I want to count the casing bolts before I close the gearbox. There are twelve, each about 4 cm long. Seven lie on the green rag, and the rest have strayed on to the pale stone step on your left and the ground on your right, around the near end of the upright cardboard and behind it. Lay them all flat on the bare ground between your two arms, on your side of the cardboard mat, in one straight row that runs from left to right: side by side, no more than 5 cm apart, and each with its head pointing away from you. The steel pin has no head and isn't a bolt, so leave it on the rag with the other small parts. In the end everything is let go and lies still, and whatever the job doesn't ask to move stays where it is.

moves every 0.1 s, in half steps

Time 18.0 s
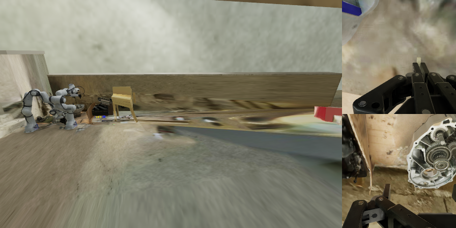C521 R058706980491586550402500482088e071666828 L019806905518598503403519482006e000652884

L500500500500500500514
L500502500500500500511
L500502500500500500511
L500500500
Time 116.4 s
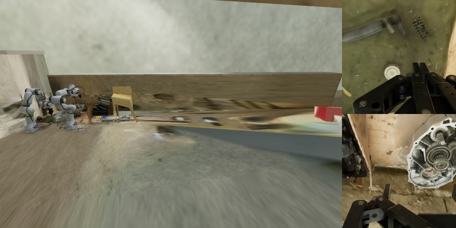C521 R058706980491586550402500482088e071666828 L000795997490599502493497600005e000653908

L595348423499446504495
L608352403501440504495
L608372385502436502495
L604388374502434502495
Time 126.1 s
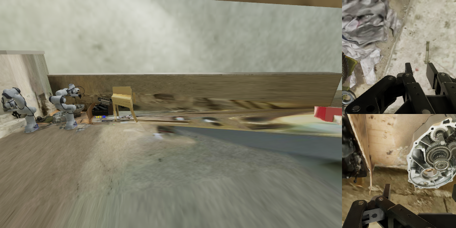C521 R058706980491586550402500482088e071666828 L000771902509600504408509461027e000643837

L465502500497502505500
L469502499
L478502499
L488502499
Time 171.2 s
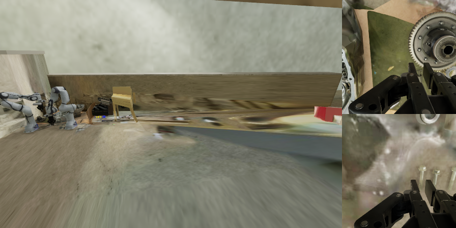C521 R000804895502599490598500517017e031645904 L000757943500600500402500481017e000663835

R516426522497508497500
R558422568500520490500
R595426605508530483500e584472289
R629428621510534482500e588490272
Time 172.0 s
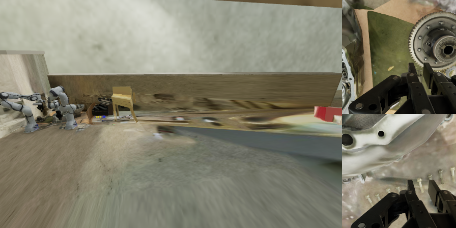C521 R000785919511598485598486484027e051642865 L000757943500600500402500481017e000663835

R634426569500538498500
R636432568500538498500
R641436573501538496500
R648438572501540496500
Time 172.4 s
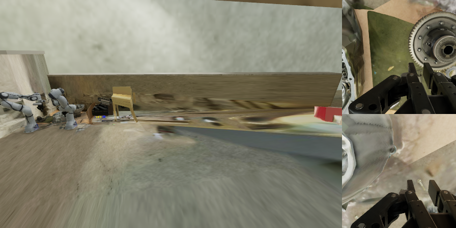C521 R017776930511598484591484462027e056648850 L000757943500600500402500481017e000663835

R649438568499540496500
R650438561501540496500
R650436554500540498500
R652434544502540498500
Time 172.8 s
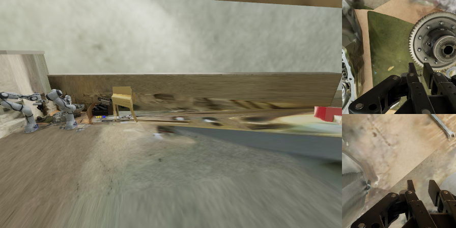C521 R040768940510598484579482442027e050652844 L000757943500600500402500481017e000663835

R653432539502540498500
R653426530502540498500
R650422526502538498500
R649418519502538500500
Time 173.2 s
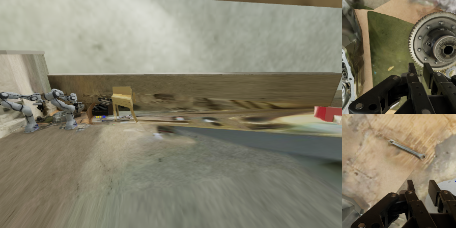C521 R064760946510598485563482425027e040654845 L000757943500600500402500481017e000663835

R650416515502538500500
R654418508502538502500
R655420502502536502500
R657432494501536504500
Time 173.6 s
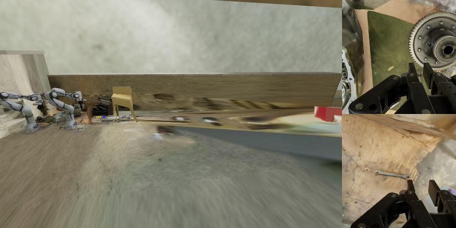C521 R088750947509599488545485412027e032653850 L000757943500600500402500481017e000663835

R660444489499536506500
R660476481496536509500
R663502477495534511500
R652550471497530514500
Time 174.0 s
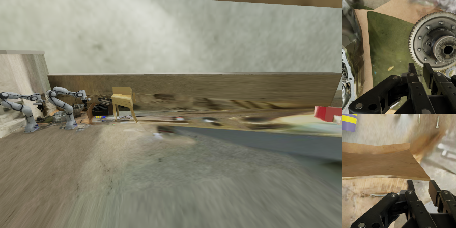C521 R110745942507599489526488404027e032649860 L000757943500600500402500481017e000663835

R641586466497526514500e606432620
R620618457497520514500e620440615
R605636454495516513500
R590648446497512514500
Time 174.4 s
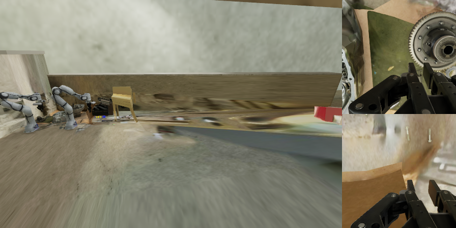C521 R127760936501599490513490401027e045641873 L000757943500600500402500481017e000663835

R580654438497510514500
R572644436497506512500
R566634435498504510500
R556614443498500510500
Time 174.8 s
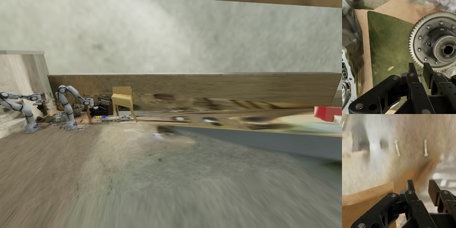C521 R136780928497600491508491401027e062638886 L000757943500600500402500481017e000663835

R548600449498498508500
R541578462498498508500
R537562471499498506500
R531544482
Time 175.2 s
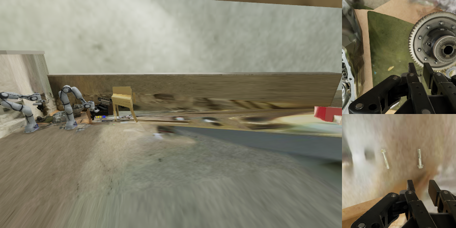C521 R140791922495599491508491401027e073639893 L000757943500600500402500481017e000663835

R525532489
R520522492
R518516494
R516512493
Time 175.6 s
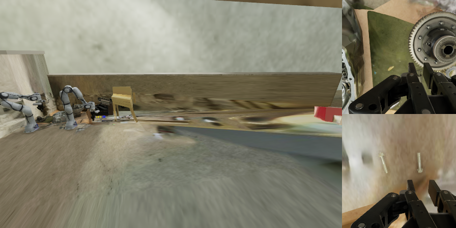C521 R141793922495599490508491401027e076640895 L000757943500600500402500481017e000663835

R516510493
R516510493
R516510493
R513512495
R509510496
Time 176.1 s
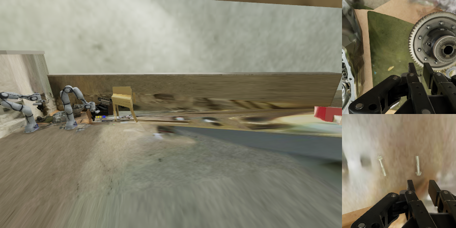C521 R143794921494599491509492401027e077640896 L000757943500600500402500481017e000663835

R504508501
R500504502
R497500503
R495496503
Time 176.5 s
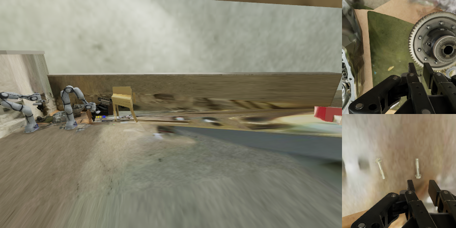C521 R143795921493599490509491401027e079641897 L000757943500600500402500481017e000663835

R495494503
R496494501
R498494500
R498494500
R498494500
R498494500
R498494500
R498494502
R496494501
R496494501
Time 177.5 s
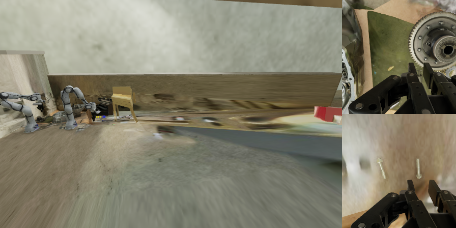C521 R143795921493599491509491401027e079641897 L000757943500600500402500481017e000663835

R496496499
R494498499
R493500496
R493502496
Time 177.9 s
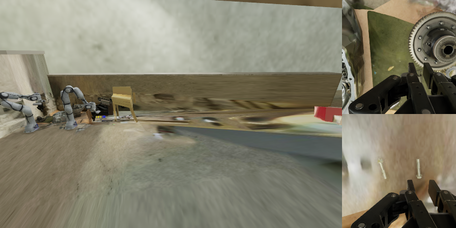C521 R143794921494599491509491401027e079641897 L000757943500600500402500481017e000663835

R493502496
R496500499
hold
hold
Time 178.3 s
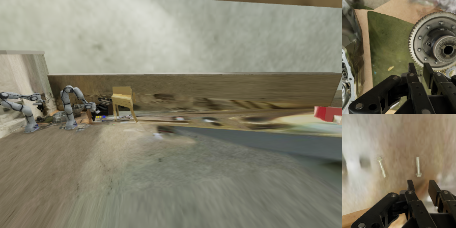C521 R143795921493599491509491401027e079641897 L000757943500600500402500481017e000663835

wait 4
R507518495
R516536491496500499500
R516536493
R523548491
R528556492
R528554492
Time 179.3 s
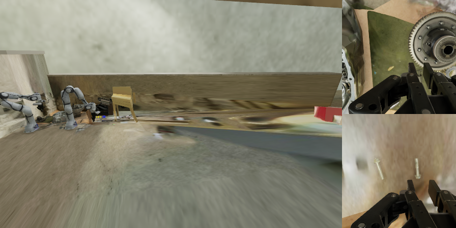C521 R143797920493599490508491401027e081642898 L000757943500600500402500481017e000663835

R528552494
R526550496
R527544498
R527540500
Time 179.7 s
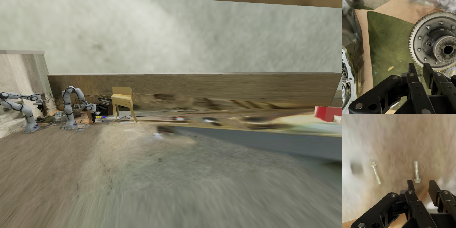C521 R143801919493599490508490401027e084643900 L000757943500600500402500481017e000663835

R526534502
R524532501e546520514
R524530501e545518510
R524528501
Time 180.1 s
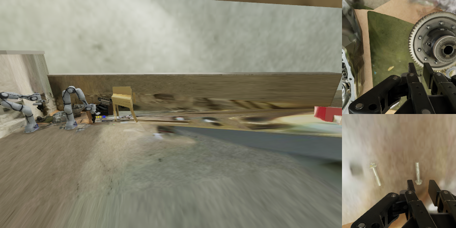C521 R143802919493599490508491401027e086643900 L000757943500600500402500481017e000663835

R525528499
R524528501496496499500
R521530505496494499500
R518532504
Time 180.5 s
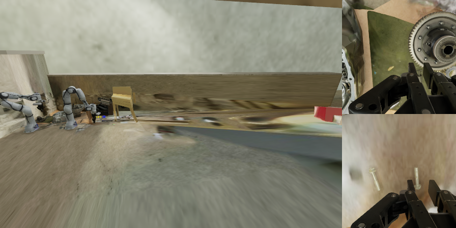C521 R145803919494599490509490401027e087644900 L000757943500600500402500481017e000663835

R508530500
R503526497
R501522496
R499520496e524510495
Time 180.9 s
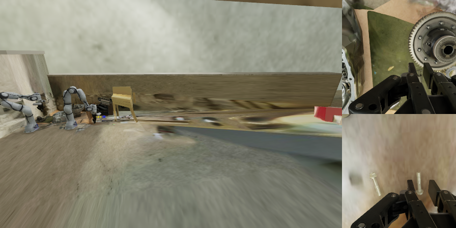C521 R146805919494599489510490401027e090645902 L000757943500600500402500481017e000663835

R499518496e524508493
R499518494
R499520494
R499520496
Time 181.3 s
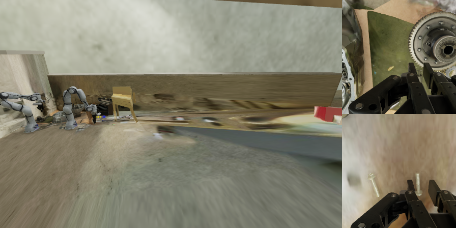C521 R146805919494599489510490401027e091645900 L000757943500600500402500481017e000663835

R498520500
R498522500
R498520500
R498518500
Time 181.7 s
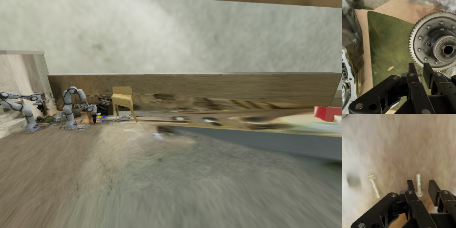C521 R146806919494599489510490401027e092646901 L000757943500600500402500481017e000663835

R498516498
R498516498
R498514498
R498510498
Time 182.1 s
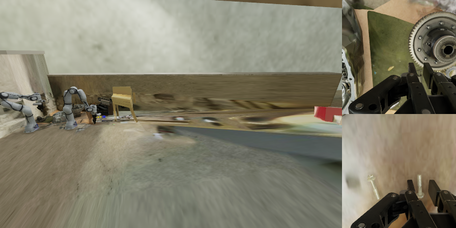C521 R146807919494599489510489401027e093646901 L000757943500600500402500481017e000663835

R498506498
R498506498
R498504498500502500473
R498502498500502500473
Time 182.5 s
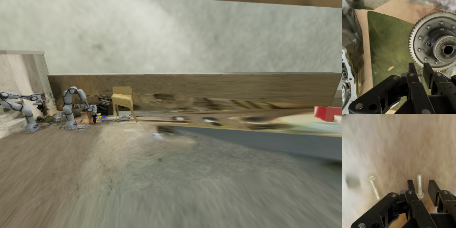C521 R146807919494599489510489401018e093646901 L000757943500600500402500481017e000663835

R498502498500500500474
R498502498500500500491
R498496498
R496496499e498498491
